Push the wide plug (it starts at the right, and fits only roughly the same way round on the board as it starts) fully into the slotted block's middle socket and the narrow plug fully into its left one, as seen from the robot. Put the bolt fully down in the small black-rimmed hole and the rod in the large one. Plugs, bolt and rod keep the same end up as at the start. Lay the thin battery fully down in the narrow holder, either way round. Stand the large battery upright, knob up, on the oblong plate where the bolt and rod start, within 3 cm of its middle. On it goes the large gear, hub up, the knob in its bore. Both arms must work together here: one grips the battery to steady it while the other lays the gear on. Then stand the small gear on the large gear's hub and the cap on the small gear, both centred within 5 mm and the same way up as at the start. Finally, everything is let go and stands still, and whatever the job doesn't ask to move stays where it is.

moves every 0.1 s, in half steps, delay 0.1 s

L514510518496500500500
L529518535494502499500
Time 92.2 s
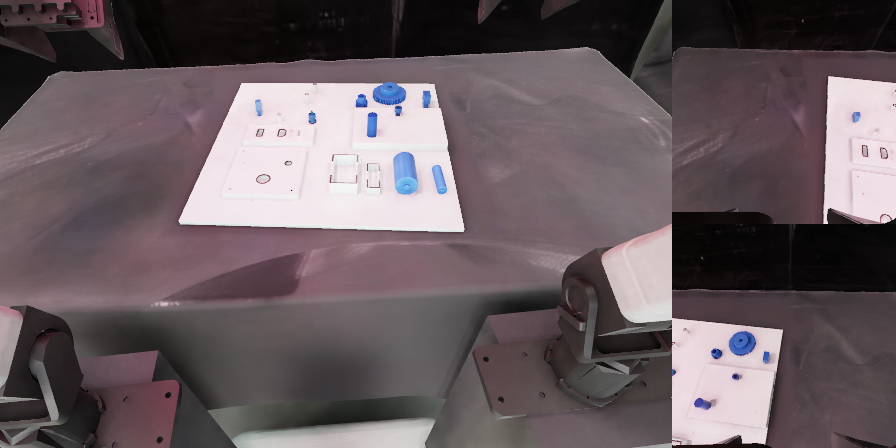C547 R551547376493566574600500510075 L427548364494569572600502506074

L541530554490500499487
L550548565484498498488
L546554565482496500500
L544552565482494500495
L543548567484494500489
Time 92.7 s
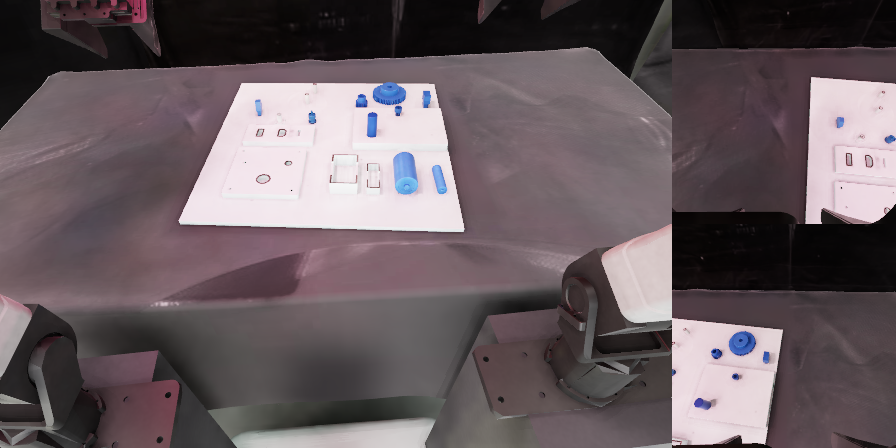C547 R551547376493566574600500510075 L436552375498573568600501502058

L544548565484494500500
L546554561482494500493
L546560557480494500491
L547562553478494502500
L545568547474496501492
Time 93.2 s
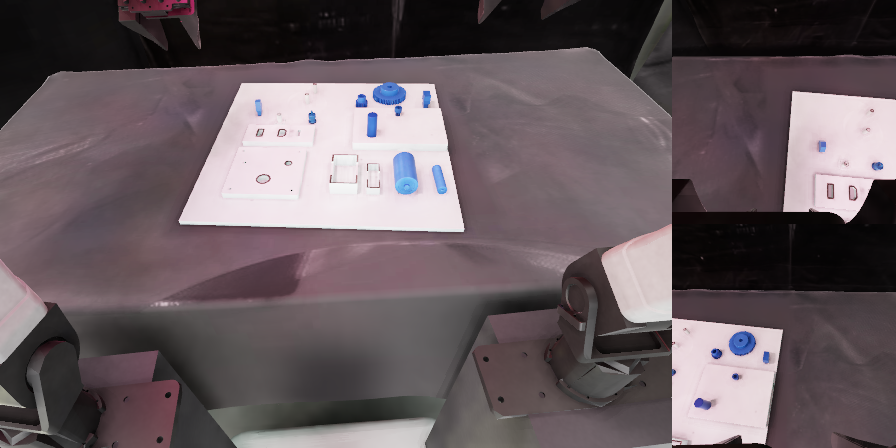C547 R551547376493566574600500510075 L448557392500576565600499501045

L546572541472496503490
L545574537470496503500
L543582533467496505494
L541586528465496505491
L534586518465496505500
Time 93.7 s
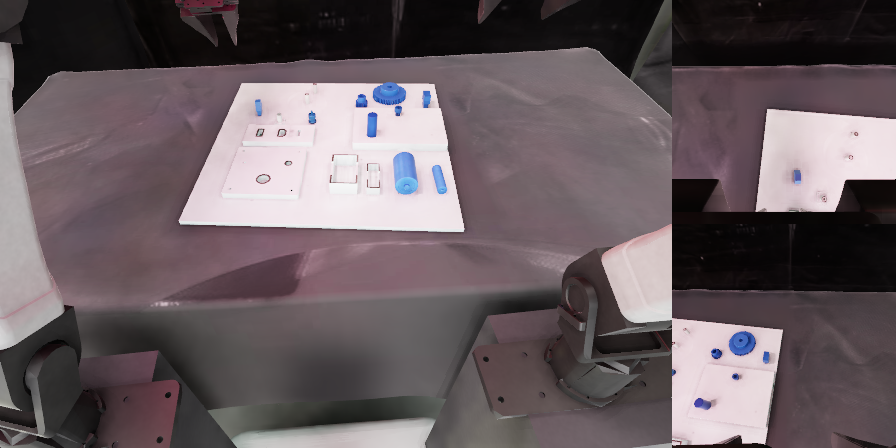C547 R551547376493566574600500510075 L459563407502580561600497500026

L522592500469496505500
L510592485473496507500
L504588478475496508500
L502582482479496506500
L500584482479496506500
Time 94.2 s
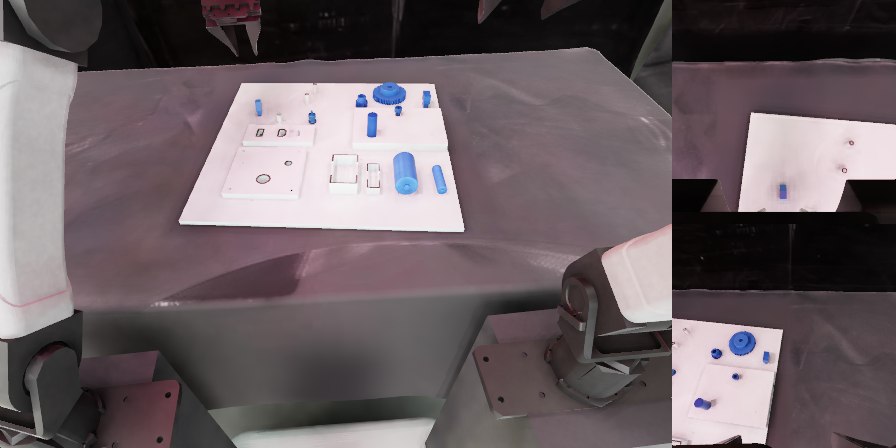C547 R551547376493566574600500510075 L462569410502582557600497500027

L498584484481496506500
L498586484481496506500
L499590486483496506500
L499588488483496506500
L499586488485498507500
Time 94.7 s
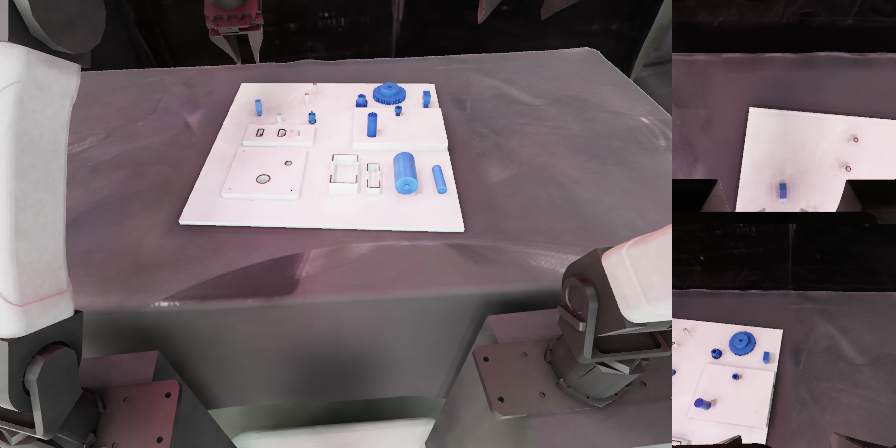C547 R551547376493566574600500510075 L462573410502584555600497501027

L499580488485498507500
L499574488485498507500
L499566488487498507500
L499564488487498507500
L497564486485498507500
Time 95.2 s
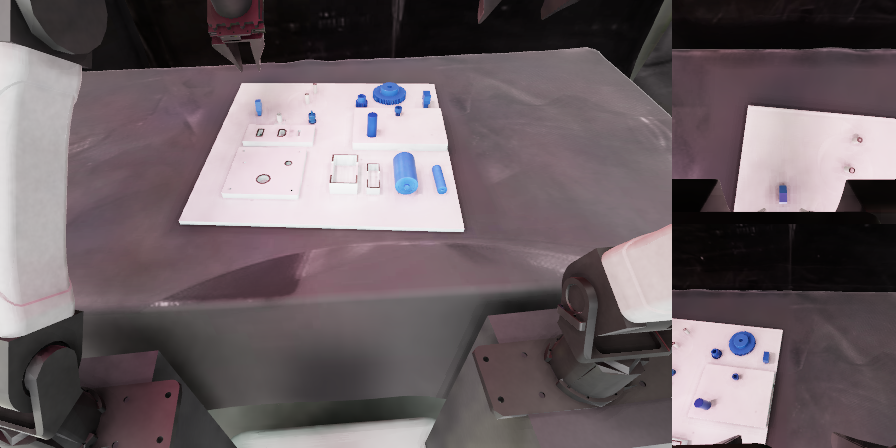C547 R551547376493566574600500510075 L462575410502584555600497501027

L498564484485498507500
L498564484485498507500
L498564484485498507500
L498564484485498507500
L498564484485498507500
L498558484485498505500
L499542488490498503500
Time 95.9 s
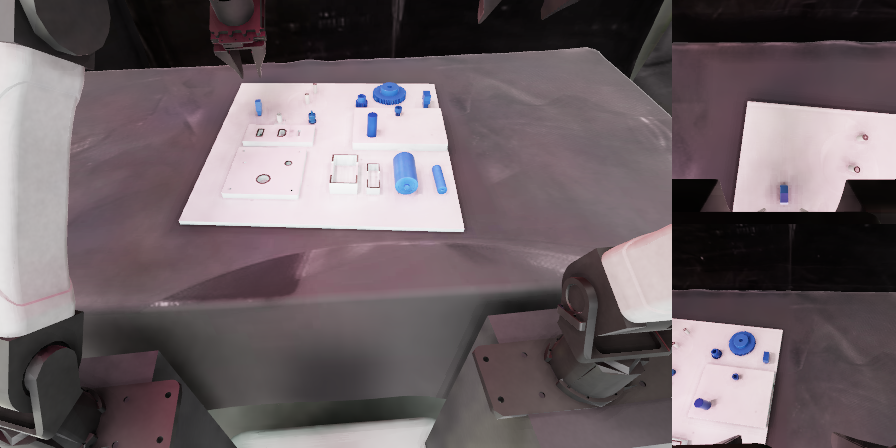C547 R551547376493566574600500510075 L462581409500586551600499501027

L499516494
hold
L500494502
L500492502
L500494502
L500494502
L500494502
L500494502
L500494502
L500494502
L500494502
L502504504
L503516506
L505528509502498500500
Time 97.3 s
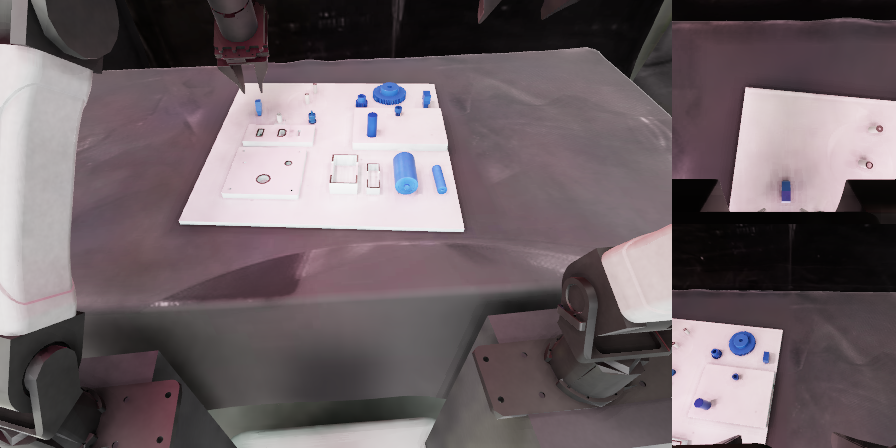C547 R551547376493566574600500510075 L462584408499587549600500502027

L505536507
L504536504
L504532502
L502526502
L502522502
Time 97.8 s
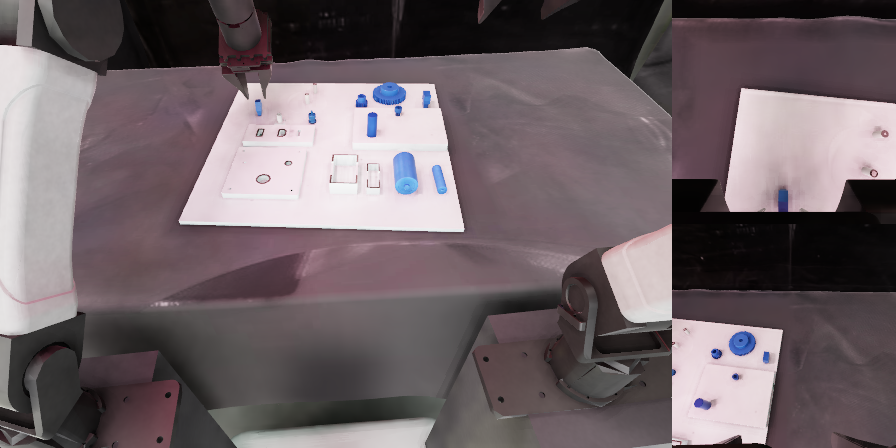C547 R551547376493566574600500510075 L463588410499587550600500503027

L502522500
L502522500
L502524498
L502524498
L500524496
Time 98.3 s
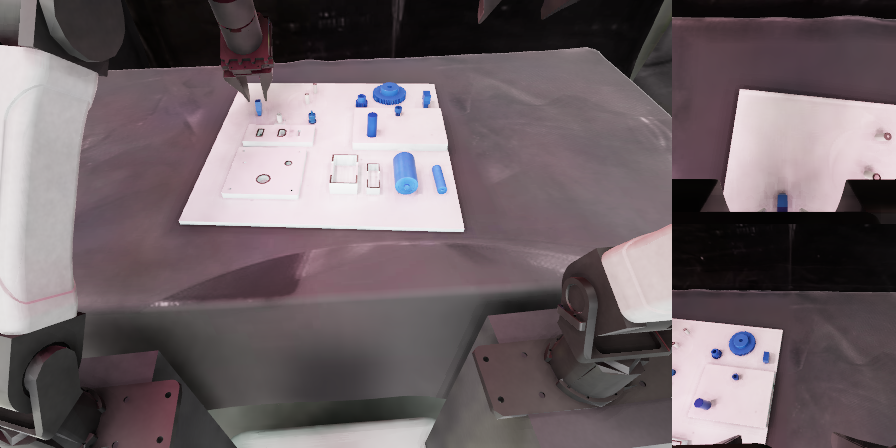C547 R551547376493566574600500510075 L463590410499586551600500503027

L500526496
L500526496
L502520498
L502516500
L500514498
